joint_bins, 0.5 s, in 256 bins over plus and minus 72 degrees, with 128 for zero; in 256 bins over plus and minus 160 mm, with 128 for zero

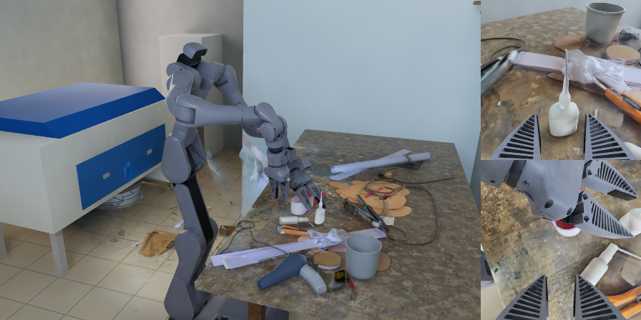R joints 5 -68 -84 -109 33 -59 57, 351 -230 106, 1 28 -96, 92 -39 -10, 36. L joints 42 8 49 -90 -41 49 24, 493 -169 60, 65 -44 -62, -56 -83 0, 62. Base. Camera 793 -1761 848, -35 87 -34, 93 37 0

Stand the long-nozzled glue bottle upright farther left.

128 128 128 128 128 128 128 78 123 123 131 145 131 119 123 136 128 128 128
